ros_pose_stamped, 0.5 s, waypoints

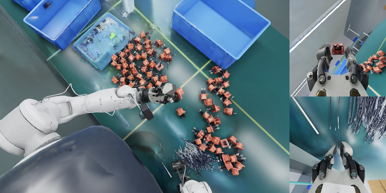R 224 -283 14, 0 0 -100, 90 -44 0, 11. L 431 50 300, 55 -65 53, -1 -64 -77, 42. Camera 203 -10 1034, 17 19 -97, 74 -68 0
right_pose: {position: {x: 0.2244, y: -0.2826, z: 0.0142}, orientation: {x: -0.850, y: -0.527, z: -0.002, w: 0.000}}
right_gripper: {position: 0.0109}
left_pose: {position: {x: 0.4312, y: 0.0504, z: 0.3004}, orientation: {x: -0.260, y: 0.411, z: -0.866, w: 0.117}}
left_gripper: {position: 0.0420}

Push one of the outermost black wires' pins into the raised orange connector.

right_pose: {position: {x: 0.2244, y: -0.2829, z: 0.0085}, orientation: {x: -0.850, y: -0.527, z: -0.002, w: 0.000}}
right_gripper: {position: 0.0000}
left_pose: {position: {x: 0.4309, y: 0.0499, z: 0.3011}, orientation: {x: -0.258, y: 0.410, z: -0.867, w: 0.116}}
left_gripper: {position: 0.0000}
